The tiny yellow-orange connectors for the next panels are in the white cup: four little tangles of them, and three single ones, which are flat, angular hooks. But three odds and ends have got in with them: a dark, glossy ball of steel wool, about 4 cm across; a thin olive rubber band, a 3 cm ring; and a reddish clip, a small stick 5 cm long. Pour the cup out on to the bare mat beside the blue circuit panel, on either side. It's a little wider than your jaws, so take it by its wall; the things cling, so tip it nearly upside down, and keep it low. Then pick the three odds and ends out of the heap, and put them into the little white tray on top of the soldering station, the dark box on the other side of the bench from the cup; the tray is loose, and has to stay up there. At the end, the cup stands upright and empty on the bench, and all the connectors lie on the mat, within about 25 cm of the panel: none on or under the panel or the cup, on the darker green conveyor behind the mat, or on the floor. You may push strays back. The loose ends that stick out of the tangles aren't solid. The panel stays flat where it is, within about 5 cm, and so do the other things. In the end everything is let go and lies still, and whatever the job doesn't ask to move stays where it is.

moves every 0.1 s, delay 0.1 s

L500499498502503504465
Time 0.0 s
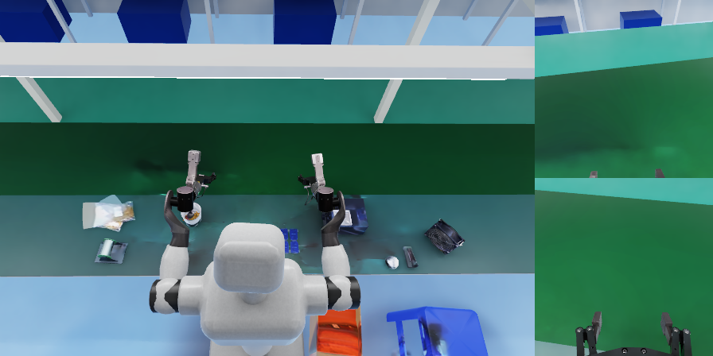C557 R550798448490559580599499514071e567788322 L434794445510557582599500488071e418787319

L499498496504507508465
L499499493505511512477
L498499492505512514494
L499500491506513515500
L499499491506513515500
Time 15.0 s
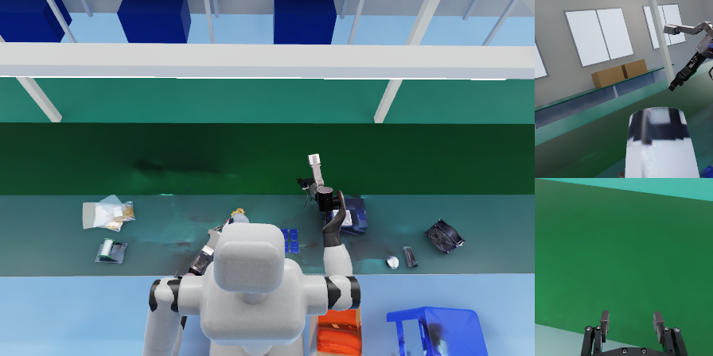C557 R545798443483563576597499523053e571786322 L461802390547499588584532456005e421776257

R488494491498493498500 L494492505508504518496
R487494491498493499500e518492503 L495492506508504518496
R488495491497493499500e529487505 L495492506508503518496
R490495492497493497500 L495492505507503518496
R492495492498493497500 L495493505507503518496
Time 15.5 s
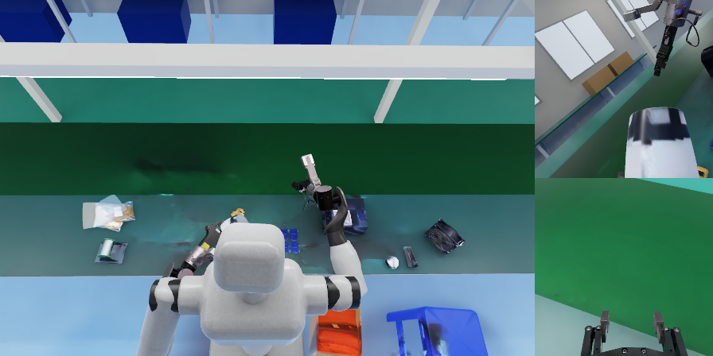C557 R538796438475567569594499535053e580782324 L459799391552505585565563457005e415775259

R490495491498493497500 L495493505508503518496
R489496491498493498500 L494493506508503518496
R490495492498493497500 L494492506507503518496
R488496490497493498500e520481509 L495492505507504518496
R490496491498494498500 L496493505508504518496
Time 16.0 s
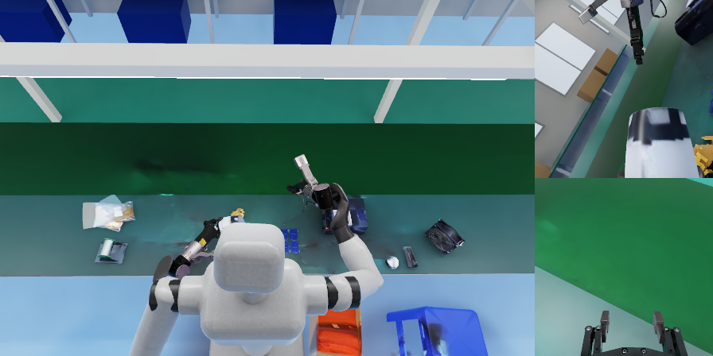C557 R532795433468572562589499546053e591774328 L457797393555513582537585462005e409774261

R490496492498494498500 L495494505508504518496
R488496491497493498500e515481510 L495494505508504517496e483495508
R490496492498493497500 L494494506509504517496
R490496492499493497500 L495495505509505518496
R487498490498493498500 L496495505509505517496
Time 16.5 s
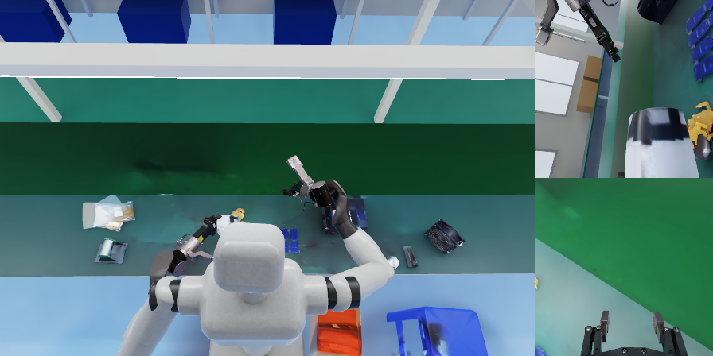C557 R526794428464575555583498556053e597766333 L455795395556520580504596473005e402772265

R487498490497493498500 L496495505509505517496
R488498491498493497500e509481512 L496496505509506517496
R490498492498494497500 L496496505509506516496
R489498491498493497500 L495497505510506516496
R488499491498493497500 L496497505510506517496
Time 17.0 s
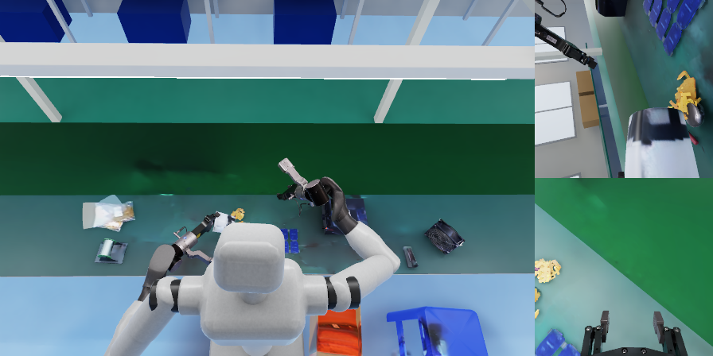C557 R519794422460579546575499566053e600759338 L454794396558526577472595489005e395770269

R488500491498493497500 L496498505509507517496
R488500491498493498500 L497497505509507516496
R489501490498494498500 L496499505510507516496
R489502491498494497500 L496500504510508515496
R488502491498493497500e501483513 L496502504509508515496e483488513
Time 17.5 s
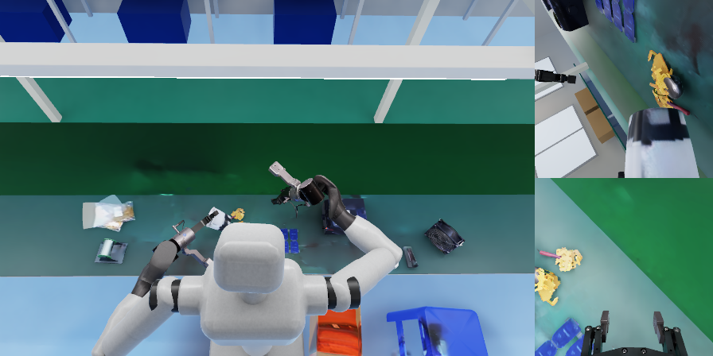C557 R512794417459583538566499575053e600753343 L452794398559531575445583510005e388766274

R488501491498493497500e500483513 L496502504509508516496
R490502492498494496500 L496502504509508516496
R488503491498494497500 L495502505509508515496
R486503489498493497500 L495502505509508515496
R487503490498493497500e496485513 L495502505510508515496
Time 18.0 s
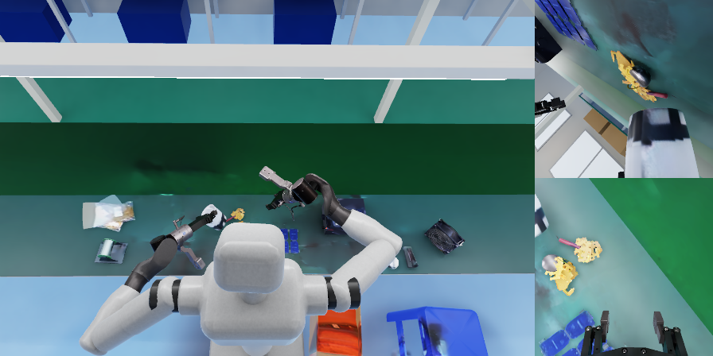C557 R506796411459586530557498582053e599747349 L450796400561537570427561531005e381760280

R486503490498493497500 L496501505510508515496
R486503491499493497500 L496502505509508516496
R486504490498493497500e493485514 L496501505509508516496
R487504491498494497500e493482514 L496501505510508515496
R488503493499494497500 L496502505510508515496
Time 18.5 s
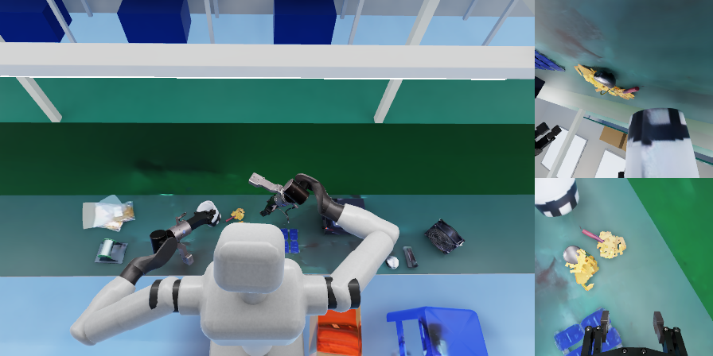C557 R500799405461589521547499588053e596742355 L448797401560543568420532550005e376754286

R487503491499493497500 L496502505509508515496
R487503491498493497500 L496501505509507514496e491485513
R489503492499495497500e492482513 L497500504508506512496e492486511
R492503495499496498500e494479511 L497501503506505509496
R497500500500497498500 L499499503503503505496
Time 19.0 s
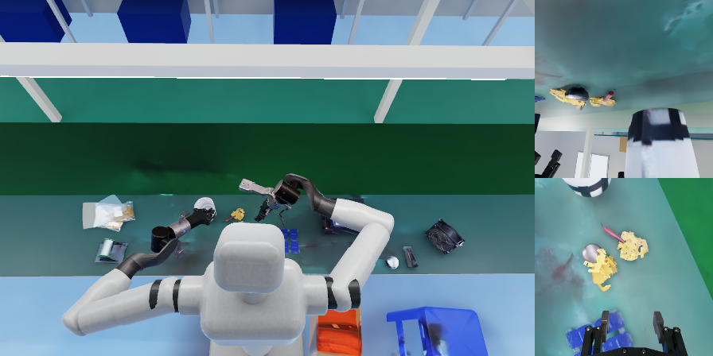C557 R494801400463592515537500593053e591736360 L447799402557548567422506563005e372749290

R497500500 L498499503503502504496
R495501497500498499500 L498500503504503506496
R494502495499497498500e494480508 L498500502504504507496
R494502495499497498500e493475509 L498500503504504506496
R497500501501497498500 L498500503504503506496
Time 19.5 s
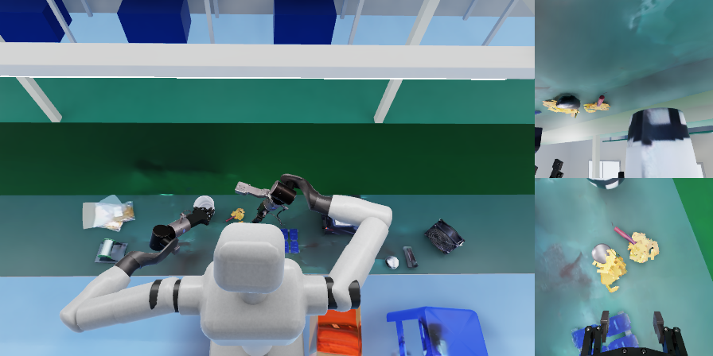C557 R492801398464593512534501594053e589731363 L446799403556550566426495567005e371747292

L499499502503501503496e496490507
L500498502e496491505
hold
L500498501
L499498501
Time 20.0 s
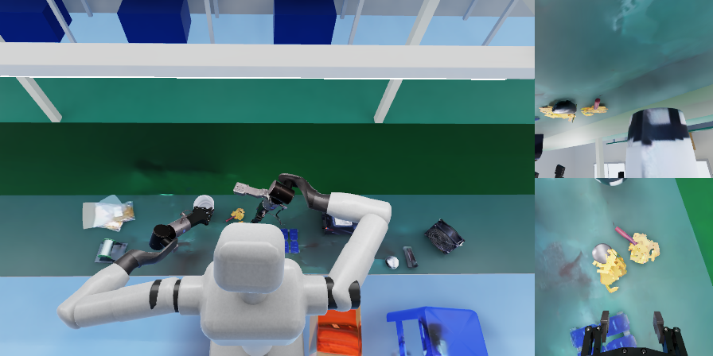C557 R491802398464593512532500595053e588728364 L446800403555550566427491568005e370744294

L500498501
hold
hold
R498501500500497499462 L488505499497500500496
R496503500500495498462 L476510496494500500496
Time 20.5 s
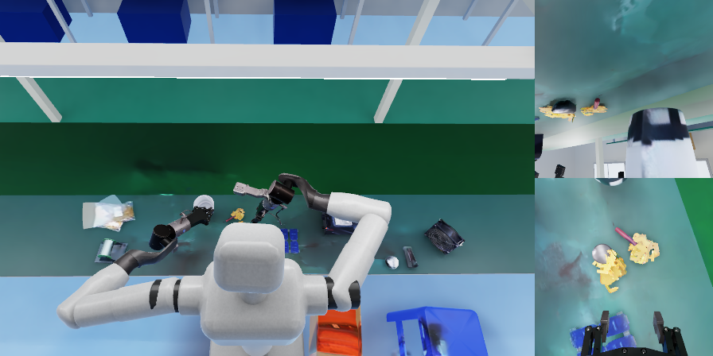C557 R491802398465593511530500595041e587726365 L445800403556550565427493568005e369742294

R493504501500493496474 L467518495492499501496
R492505502500491496492e480474513 L466521494491499501496
R494503502501494497500e485473510 L477516496494499501496
R497502504502494496500 L486515499
R494504503501491495500 L492517499e502507500
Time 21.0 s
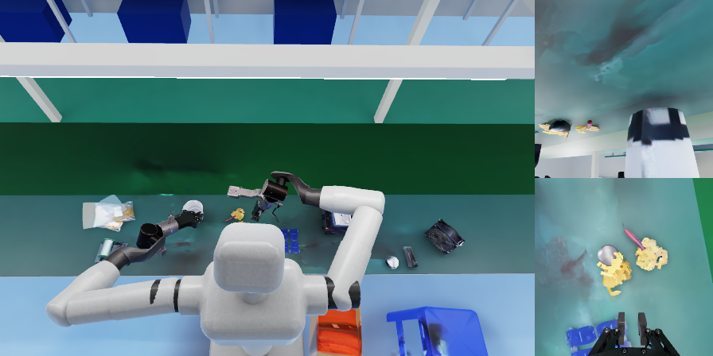C557 R487804398469595507518498598016e579719369 L433807401555557560427499568005e367736294

R491506502500490495500 L494515500
R491506503500490495500 L498509500
R491506502500490495500e473481508 L499504500
R491505503501490495500e473481506 L499502500
R492505504501490495500 L499501500499500500524
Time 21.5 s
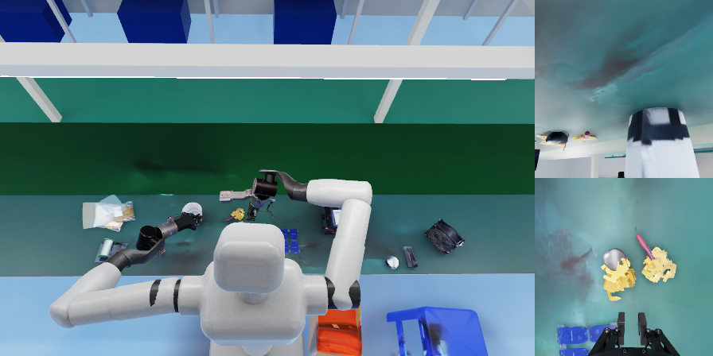C557 R483807399476597502499497600016e567712372 L432811401555557561426499568005e368739294

R492506503500490495500 L499502499499500500524
R492506502500490495500 L499502499500500500519
R491505502501490495500 L499502499
R491505502501490495500 L498490498
R491506502500490496500 L497478497
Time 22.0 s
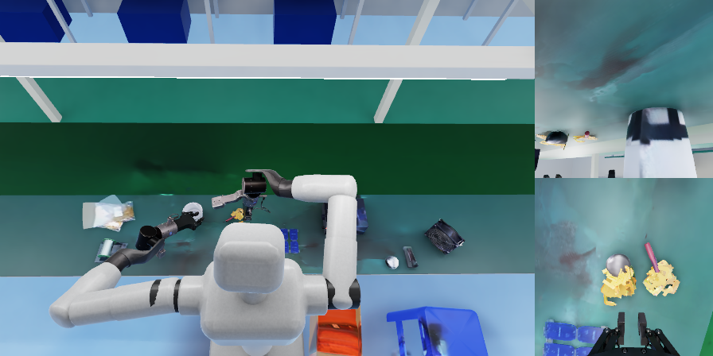C557 R478810399484599499480498598016e555709374 L431810401555557560426500567028e368732297

R492506503500491496500 L489471494e495404541
R492505503500492496500 L481475489e505393547
R494504501500494497500e488507501 L475486489498501504500e510427526
R494504501501494497500e490509501 L475487491499501503500
R493505499499494497500 L477485491
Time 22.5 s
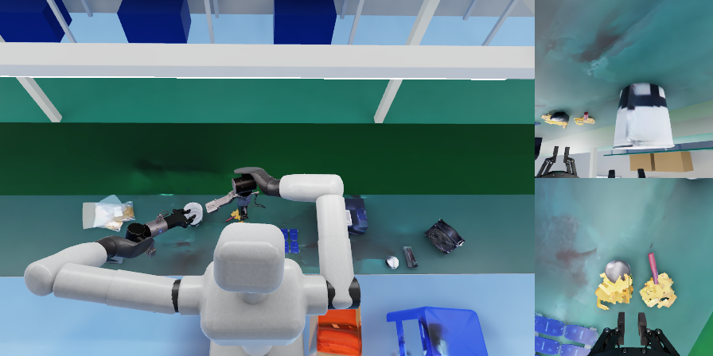C557 R475812401491600498467499594016e546709374 L424798397556557560427501568028e368702307

R492504499499494498500 L476486493
R497504500500497499500 L485492496e502492490
R499503499 L488494497e499498488
R500502499e505510502 L489492498
Re506512502 L488491498
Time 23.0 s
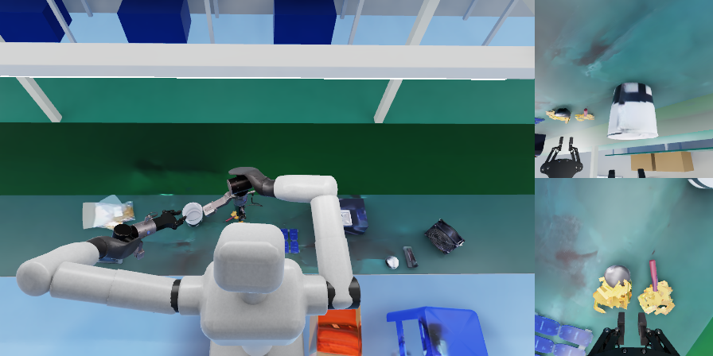C557 R473813401494600498460499592016e543710374 L416794394556557560427501568028e370694305

R499502497 L490493498
R500501498 L491495498e499501489
L492496499e497504487
L494495500
L494495499
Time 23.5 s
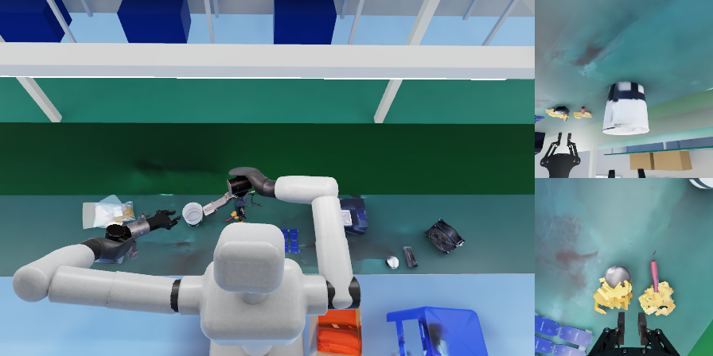C557 R473813401493600497461500592016e544713374 L412791393556558560427500568028e371693301

Re505510501 L493495499
Re505511501 L495497500e499503492
R499501498 L498498500e498505492
L501498501
hold
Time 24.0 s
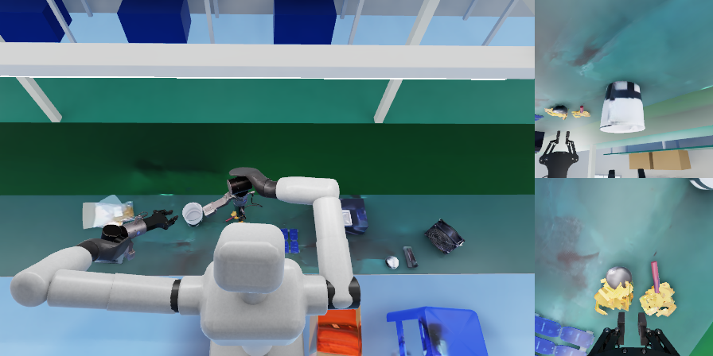C557 R473813400493600497462500592016e545715375 L410790392555557560427500568028e371693299

hold
hold
hold
hold
hold
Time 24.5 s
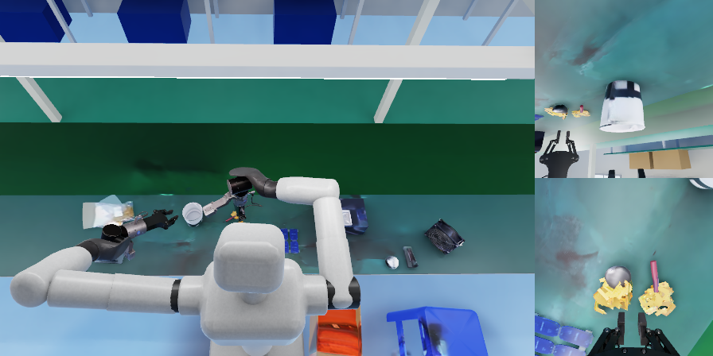C557 R473813401493600497461500592016e544716375 L410790392556557560427500568028e371693299

hold
R493509497
R485517494
R488520494
R496519498
R500515501e500517500
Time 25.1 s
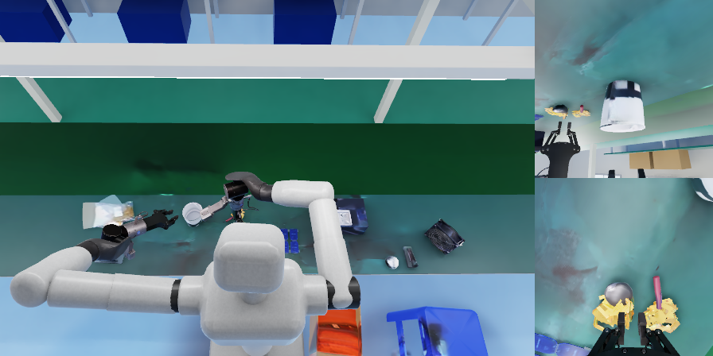C557 R470820399493600497462500592016e542720374 L410790392556557560427500568028e371693299

R499511499e501516499
R498506498
R500502500
R500500501500500500494
R500500501500500500494
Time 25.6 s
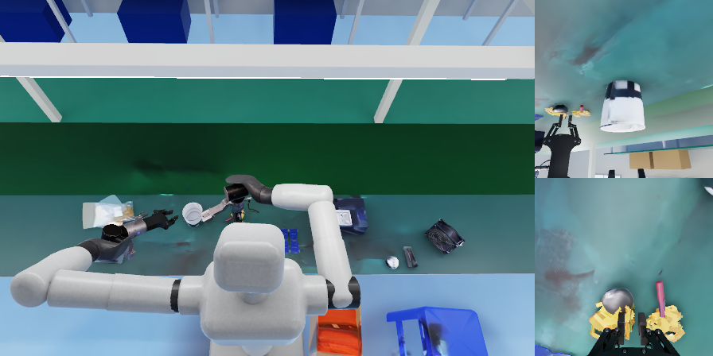C557 R470823399493600497461500592013e542724374 L410790392556557560427500568028e371693299

R500500501500500500491
R499500501500500500492
R499500500500500500495
hold
hold
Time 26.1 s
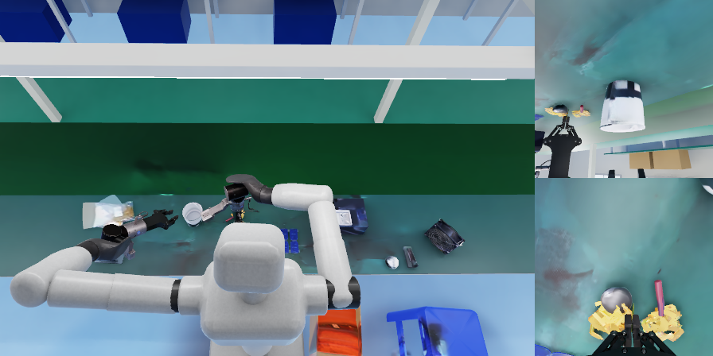C557 R470823399493600497462500592001e542723374 L410790392556557560427500568028e371693299

hold
R498487503
R497474506
R497458508
R498450505
R500467504e507486500
R500487504e505498500
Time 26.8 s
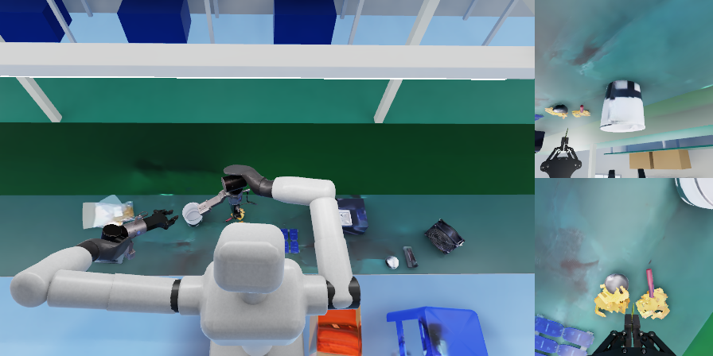C557 R469806401494600497461500592001e542716374 L410790392556557560427500568028e371693299

hold
hold
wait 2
R503499502e503500500
R509498507501499501500e511499501
R518496514501497503500e521498501
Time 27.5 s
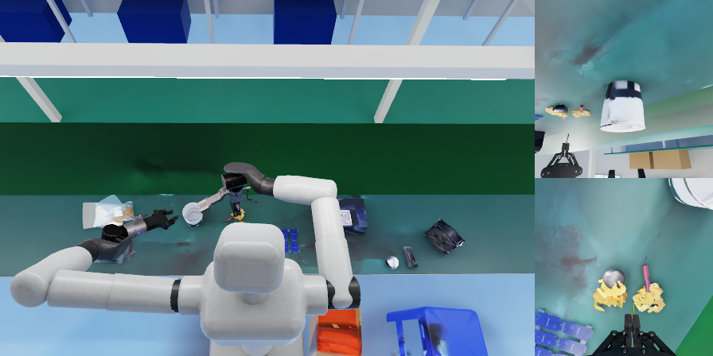C557 R470806402493600497461500592001e547715374 L410790392556557560427500568028e371693299

R528493521502496505500e532497500
R538490526503495506500e541496498
R547487527503493506500e548495494
R555485526504492506500e554496490
R563483524505492506500e558496484
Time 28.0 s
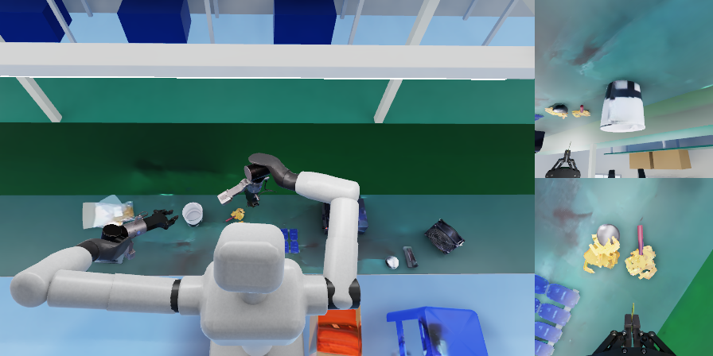C557 R490802414483599500450492586001e566714372 L410790392556557560427500568028e371693299

R570482519505491506500e561496477
R575481513505490505500e562497470
R578482505506490504500e560498463
R580483498507490503500e558499457
R581484490507490502500e553501451
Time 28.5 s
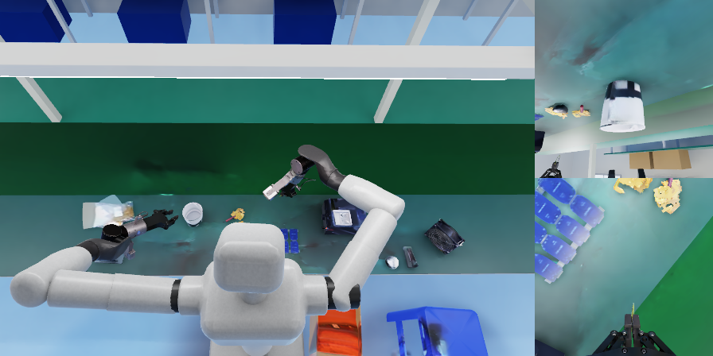C557 R527794419475597505435479573001e595714357 L410790392556557560427500568028e371693299

R578486484506490501500e547502448
R574488478506490499500e539503447
R569490475506491498500e533504447
R561492472505492497500e526505448
R554494472504493497500e520505452
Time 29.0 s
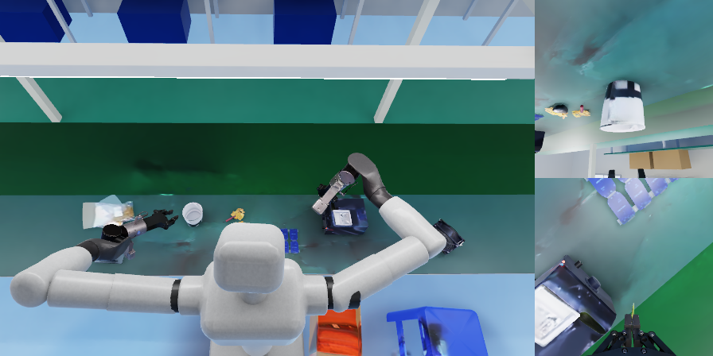C557 R564789408476597510422475557001e615715333 L410790392556557560427500568028e371693299

R544495474504494497500e514505458
R536496478503495497500e510505465
R525497483502496498500e506504474
R515499490e503502485
R505500495e501500493
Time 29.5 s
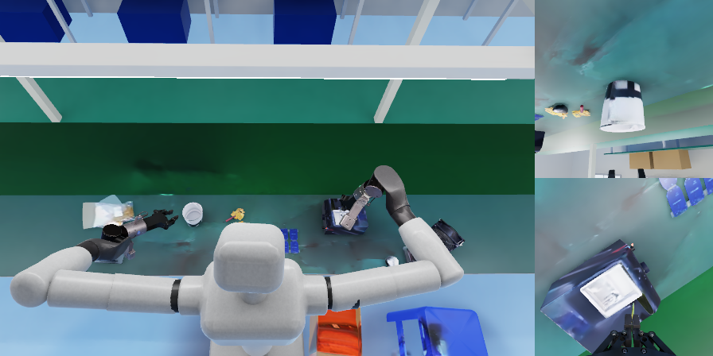C557 R581788399479597512416476549001e621717318 L410790392556557560427500568028e371693299

hold
hold
hold
hold
R501514500
R501530498
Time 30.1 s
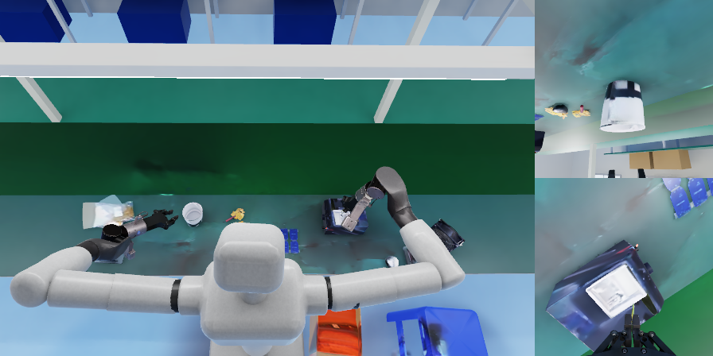C557 R581789399479597513416475549001e622718317 L410790392556557560427500568028e371693299

R501528495
R501521496
R501518499
R500513499
R500506499
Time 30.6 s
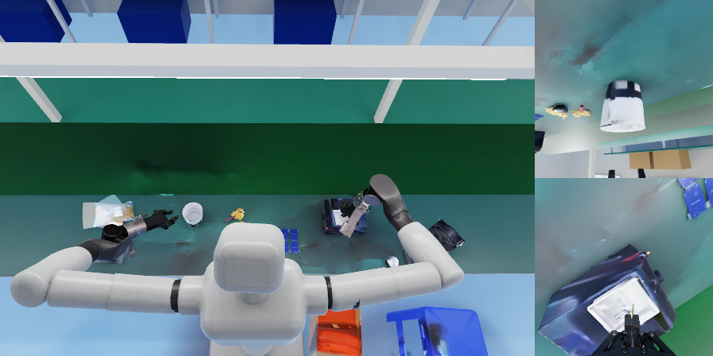C557 R581799398479597512416476549001e622719317 L410790392556557560427500568028e371693299

R500502500500500500514
R500501500500500500513
R500501500500500500510
hold
hold
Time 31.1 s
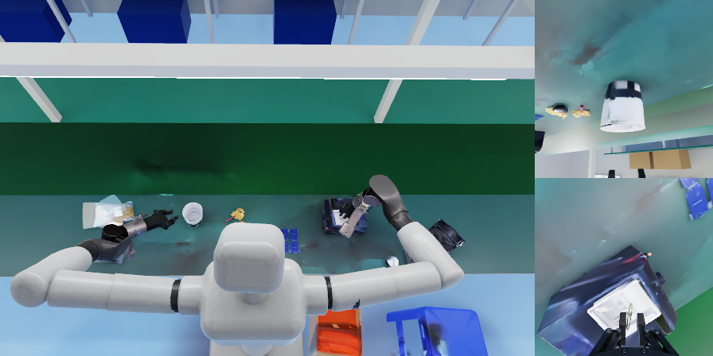C557 R581800398479597512416475548013e622719317 L410790392556557560427500568028e371693299

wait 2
R503487500500500500508
R506474499500500500508
R507465505501500500505
R506465509
R504478508
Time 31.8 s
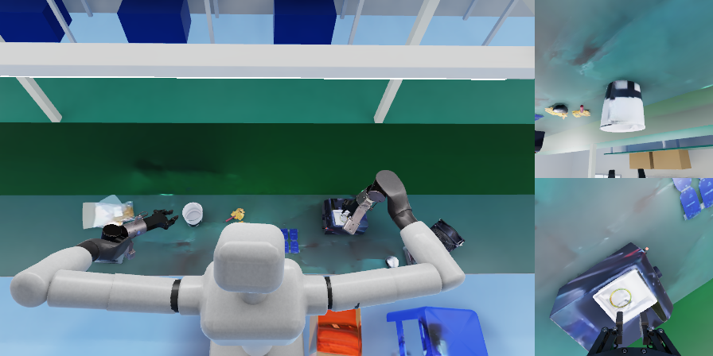C557 R584789398479597511416476549020e622718316 L410790392556557560427500568028e371693299

R501491505
R500498501
R500498501
R500498501
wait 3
R499500502e500500503
R494501508500501500500e498499510
R487503515499503500500e496498520
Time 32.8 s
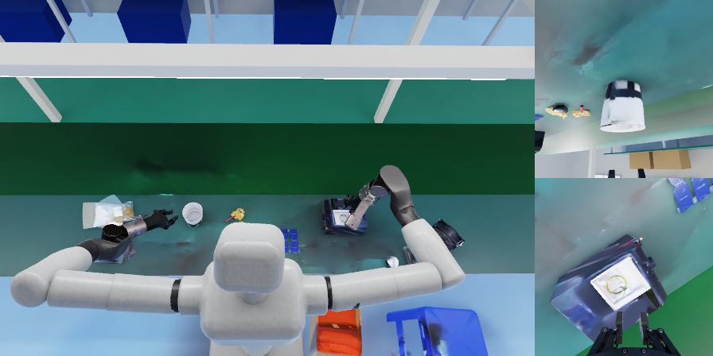C557 R583787401479597512416476549020e621717320 L410790392556557560427500568028e371693299

R479504522498504500500e493497530
R472506528497505500500e488497538
R463509532496505500500e484498545
R455512533496506500500e478500549
R445514533496507501500e472503552
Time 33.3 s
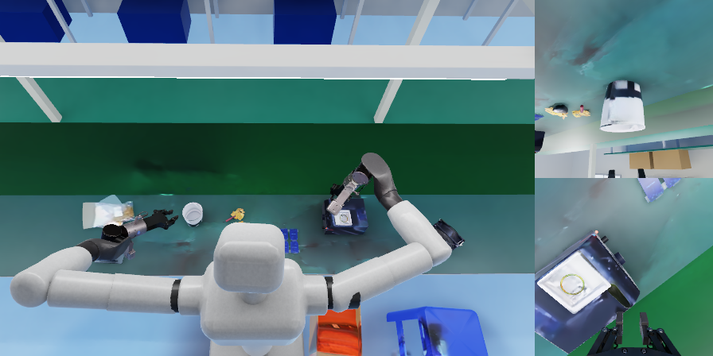C557 R567789415480598510422478559020e613717337 L410790392556557560427500568028e371693299

R436517531495507501500e465506553
R427520527494507501500e458509553
R420522520494507501500e452512550
R415524512494507501500e448514544
R411525504493508502500e443517539
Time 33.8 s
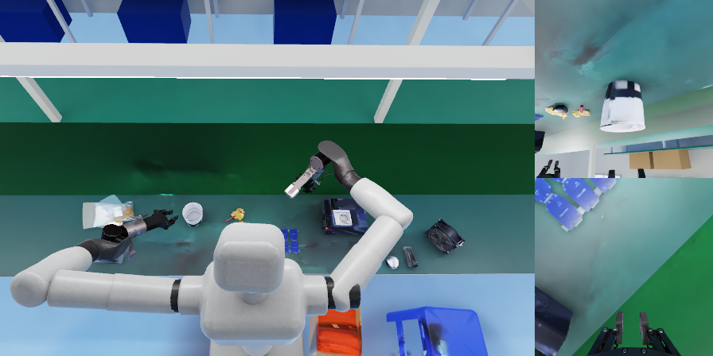C557 R530798427480598504432483571020e591720361 L410790392556557560427500568028e371693299

R410524495492508502500e441518532
R412523487492507502500e440519525
R415521480492506501500e441518519
R421519475492506501500e444517512
R429516472492505501500e449516507
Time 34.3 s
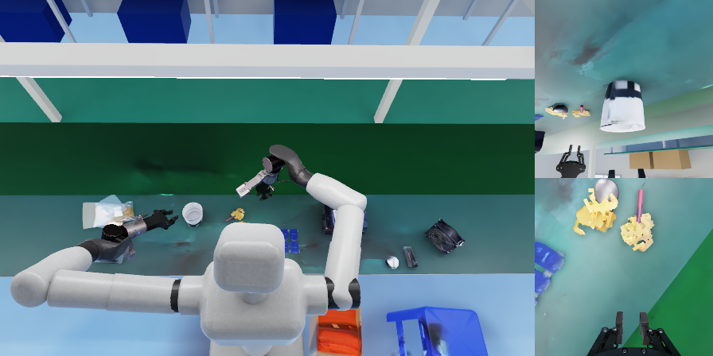C557 R487808420477597494443492582020e564728373 L410790392556557560427500568028e371693299

R440513472493504501500e456514503
R452510474494504500500e465511500
R466508479495503500500e474508499
R480505486497502500500e485505499
R493503495e494503499
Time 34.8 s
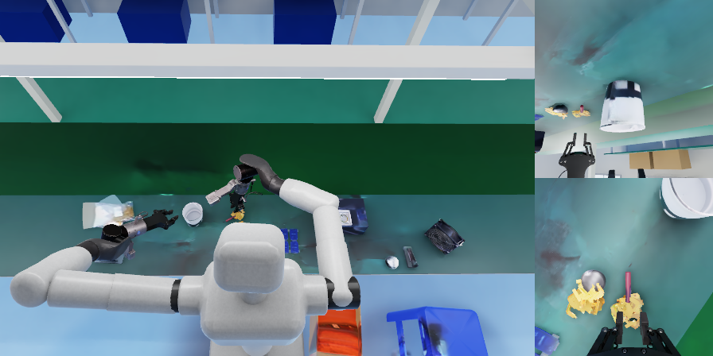C557 R466812408476596486448500585020e547733374 L410790392556557560427500568028e371693299

R499502499
R501502500
R501502500
R501502500
R501502500
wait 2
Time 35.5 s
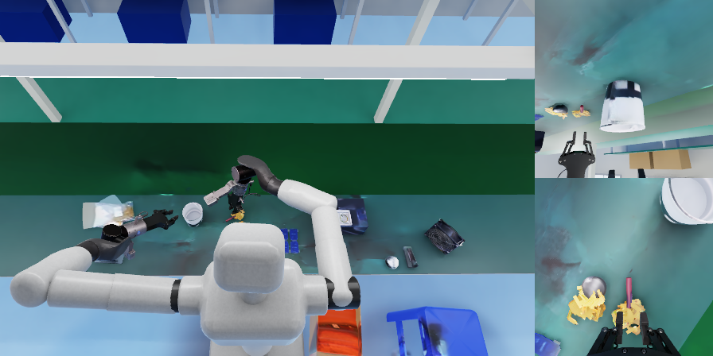C557 R465812408476596486448500586020e545734373 L410790392556557560427500568028e371693299

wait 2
R493513496
R486525492
R486525489
R493524493
R498525498e490506497
R499522498e491503498
